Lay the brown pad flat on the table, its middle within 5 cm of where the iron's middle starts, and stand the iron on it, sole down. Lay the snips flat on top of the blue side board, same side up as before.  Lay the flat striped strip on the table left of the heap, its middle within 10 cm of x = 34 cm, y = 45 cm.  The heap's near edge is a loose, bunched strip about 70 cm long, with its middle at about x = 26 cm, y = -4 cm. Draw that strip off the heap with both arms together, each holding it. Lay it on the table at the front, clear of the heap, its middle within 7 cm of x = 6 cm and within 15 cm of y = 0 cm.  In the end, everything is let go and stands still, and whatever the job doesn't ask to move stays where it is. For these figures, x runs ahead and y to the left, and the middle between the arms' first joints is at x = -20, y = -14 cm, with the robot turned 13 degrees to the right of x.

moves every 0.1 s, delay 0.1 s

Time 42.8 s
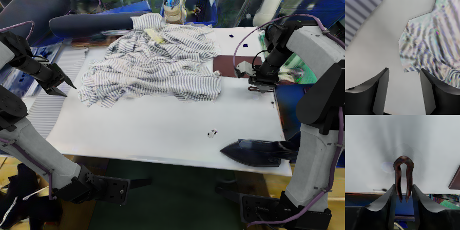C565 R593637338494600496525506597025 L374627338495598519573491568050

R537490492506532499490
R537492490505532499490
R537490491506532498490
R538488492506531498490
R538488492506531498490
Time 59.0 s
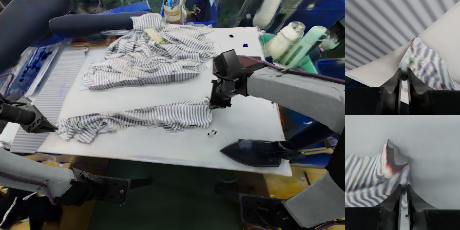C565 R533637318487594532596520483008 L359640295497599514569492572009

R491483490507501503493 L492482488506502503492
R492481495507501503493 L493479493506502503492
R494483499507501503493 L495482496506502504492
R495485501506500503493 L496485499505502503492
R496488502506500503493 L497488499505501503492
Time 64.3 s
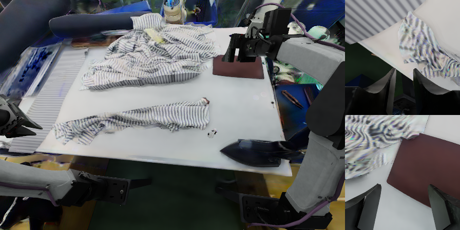C565 R559623378462560570592528525076 L359621290498599516570490571028

R522491545516492501505 L507457498504500504500
R516491536514493501500 L508461498503500504500
R511493530510494501500 L509462498503500503500
R507494525508495500500 L509463498503500503500
R507494523506496500500 L508463497503500503500
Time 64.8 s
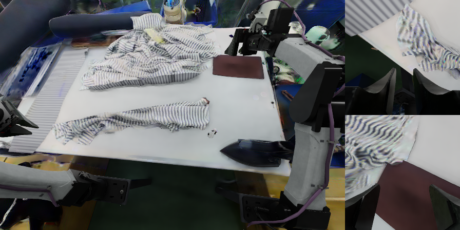C565 R564625393458551575591526533080 L361616289498599516570490570028

R507497511503497500500 L506465498504500504500
R507502506 L506467498504500504500
R507504504501498500500 L506468498504500504500
R508503506 L506468499504499504500
R508503506502498501500 L506468499504499504500
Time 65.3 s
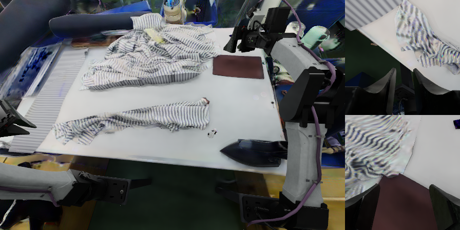C565 R564627397457549576590526535080 L362613288498599516570490570028

R509501507503498501500 L505468499504500504500
R509499507503498501500 L505469499504500504500
R509498507503499501500 L505469500504500504500
R508495506503499501500 L505470500504499504500
R507494503 L504471500504499504500
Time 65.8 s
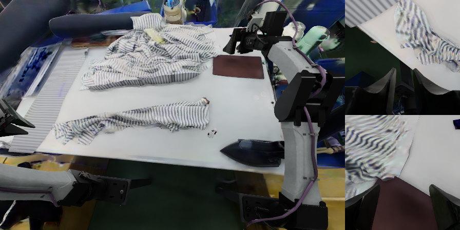C565 R564630399456548576590526536080 L363611288498599516571490570028

R507493501 L504473500504499504500
R507492501 L503474500504499504500
R507492501 L503474500504499504500
R507492501 L503474500504499504500
R507493501 L503476501504499504500
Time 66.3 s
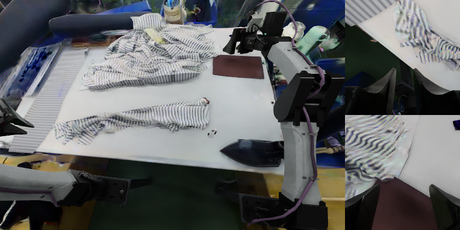C565 R565629400456547577590526536080 L363608288496598517571490570028

R504496500 L503485501502499502500
L502496500
R498501499 L501503500
R497501499 L500504500
R498501499 L499504501
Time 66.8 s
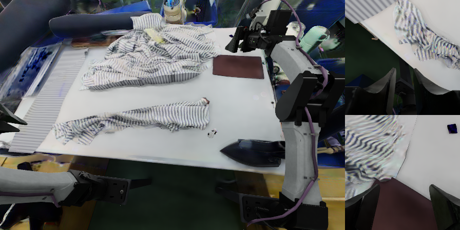C565 R567628400455545577589526537080 L364603288494598520570491570028

L499504501
L498504501
L498504501
L499504501
L498504501
L499503501
L499502501
hold
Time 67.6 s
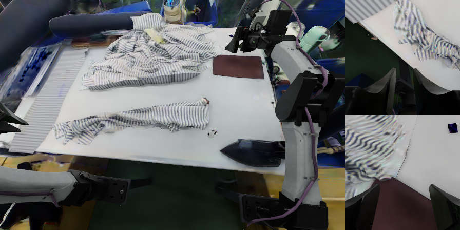C565 R567628400455546577589526537080 L364604288494598519570490571028

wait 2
R499509501499501499500
R498516502
R499521503498502499500
R499521503498502499500
R499518503
R499511504
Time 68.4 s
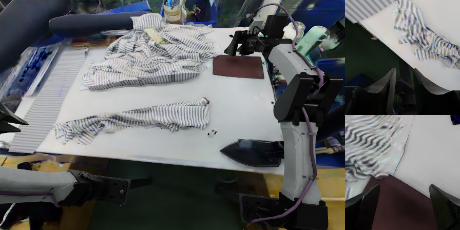C565 R567635399455548575589527536080 L364604288494598519570490571028

R500507505
R500509505501502498500
R499512505
R499514505
R499510505502502498500
R499507505502502498500
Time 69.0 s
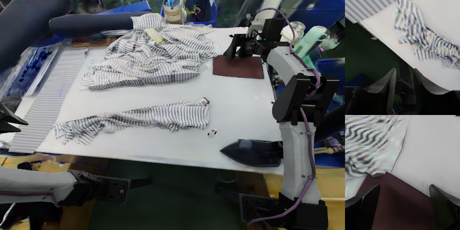C565 R567637399455549575589528535080 L364604288494598519570490570028

R499507505502502498500
R499507505
R499507505
R499507505
R499507504
R499507502
R499506500
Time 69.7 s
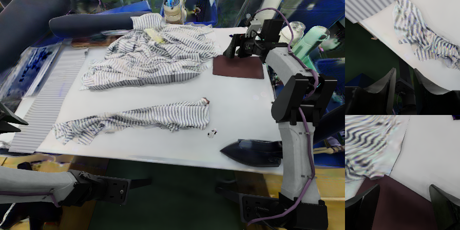C565 R566637401457548577590525535080 L364604288494598519570490570028

R500506499
R500506498
R500506498
R500505497
R500506497
R500506497
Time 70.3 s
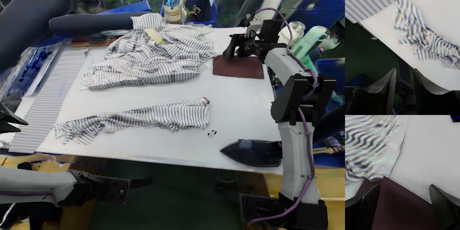C565 R566637401457547577590524535080 L364604288494598519570490570028

R500505497
R500505497
R500505484495493499500
R500505472493486498500
R501506460490480497500
R499504451487476498500
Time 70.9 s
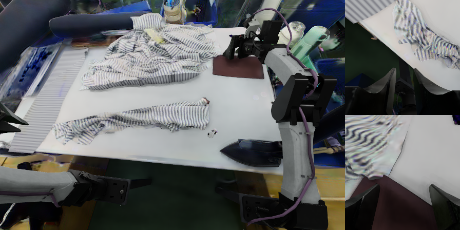C565 R566638400453547575588518543080 L364604288494598519570490570028

R499503443484475499500
R499502437481476499500
R499502434480478499500
R498501430478479499500
R498501429478481500500
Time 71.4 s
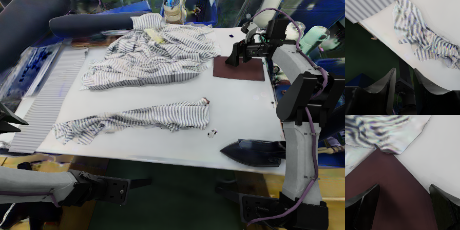C565 R567639389441555559575510566081 L364604288494598519570490570028

R498500431478484501500
R497500435478487502500
R497500444479491504500
R497499448480493505500
R497498449480494506500
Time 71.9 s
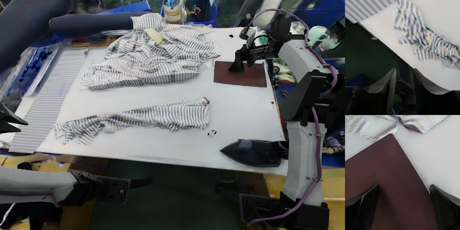C565 R567639380436561547563507577081 L364604288494598519570490570028

R497498448479495506500
R496498449479496506500
R496498450479496506500
R497497450479496506500
R496497451479496506500
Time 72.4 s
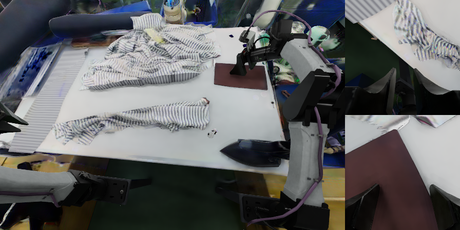C565 R568640376434563542557505582081 L364604288494598519570490570028

R496496452478498507500
R496496455478500507500
R496496459479501507500
R496496460479502507500
R496496461479502507500
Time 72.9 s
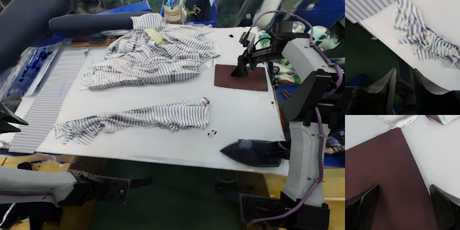C565 R568640373433563539554506584081 L364604288494598519570490570028

R496496461479503507500
R496496462479503507500
R496496462479503507500
R496496462479503507500
R493496456479503507500
R491496451479503507500
R488496446480503506500
R489497449482503505500
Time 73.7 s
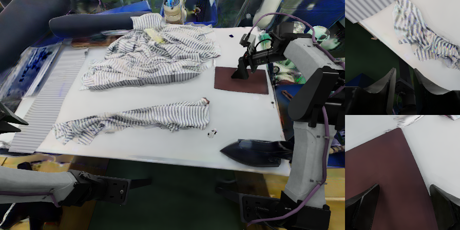C565 R567639367432564535554511584081 L364604288494598519570490570028

R490498449485503504500
R491499448486502504500
R491499446486501504500
R492499446486501503500
R493499447487501503500
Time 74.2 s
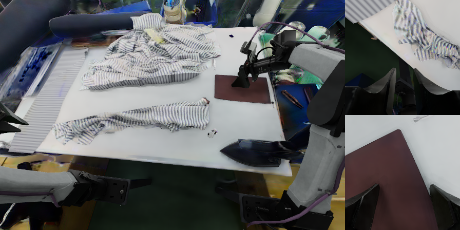C565 R565639355430564533552513584081 L364604288494598519570490570028

R494499449487502503500
R495499454487502503500
R497499463487503503500
R497499465486503503500
R497498464485503503500
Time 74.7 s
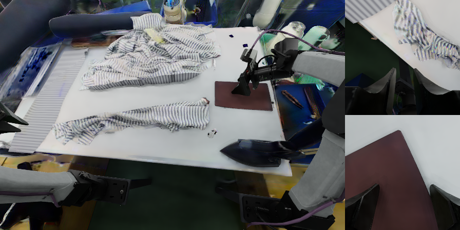C565 R564639347430563533551512585081 L364604288494598519570490570028

R497498461485503503500
R497498460484503503500
R497498461484504504500
R498498462484504504500
R498498462484504504500
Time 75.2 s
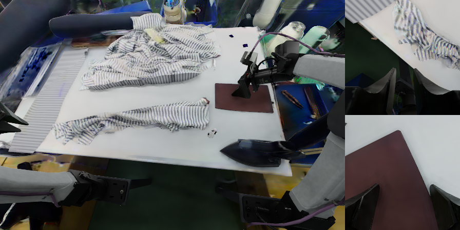C565 R563639344430564533550511586081 L364604288494598519570490570028

R498498465484504504500
R497497467484504504500
R497497468484503504500
R497498469484503504500
R498497469484504504500
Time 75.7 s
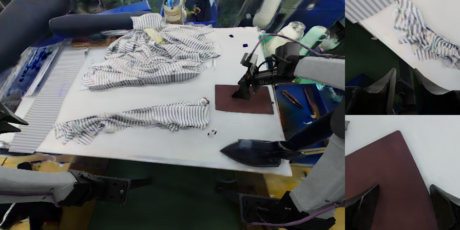C565 R563639343430563533550511586081 L364604288494598519570490570028

R498497469483504504500
R498497469483504504500
R498497469484504504500
R500498458484503504500
R502498448483503504500
R501498439483503504500
R501498437483504504500
R501499437484504503500
R500499439485504503500
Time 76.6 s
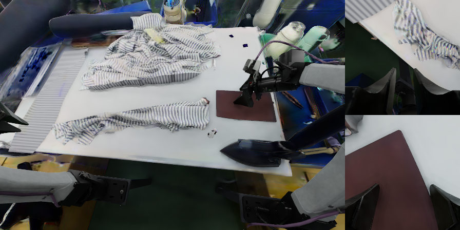C565 R564639331430563532550512586081 L364604288494598519570490570028

R500499443486504503500
R500499447486504503500
R500499453486504503500
R500499462486503502500
R500499463486503502500
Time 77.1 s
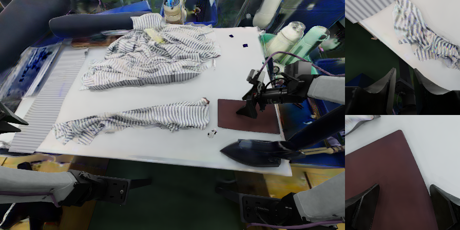C565 R564639321429563532550513586081 L364604288494598519570490570028

R499499463486504502500
R499499460485504503500
R499499460485504503500
R499499461485504503500
R499499461485504503500
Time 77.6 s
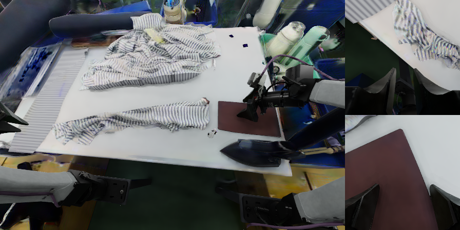C565 R564639318429563532550511586081 L364604288494598519570490570028

R499499462484504503500
R499499465484504503500
R499498466484504503500
R499498466484505503500
R499499467484505503500
